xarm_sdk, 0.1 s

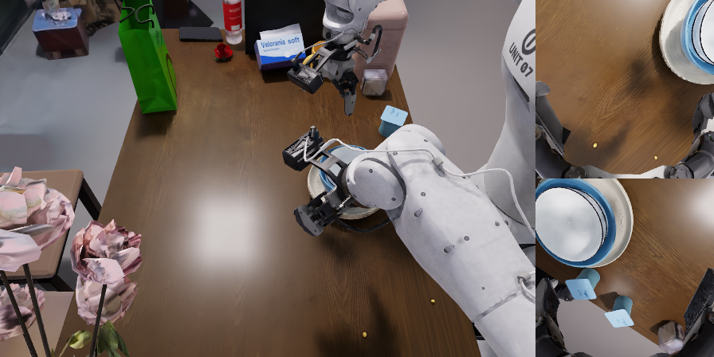R 369 -183 216, 8 22 -97, 64 -76 -12, 119. L 389 74 200, 26 -38 -89, -72 -68 8, 120. Camera 492 497 819, 1 -61 -79, -100 -2 0
right.set_servo_cartesian([368.8, -183.3, 216.5, -173.0, -12.0, 38.6])
right.set_gripper_position(843)
left.set_servo_cartesian([389.4, 74.4, 199.7, 174.7, -26.9, -44.2])
left.set_gripper_position(845)

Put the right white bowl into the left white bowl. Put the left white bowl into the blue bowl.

finish()
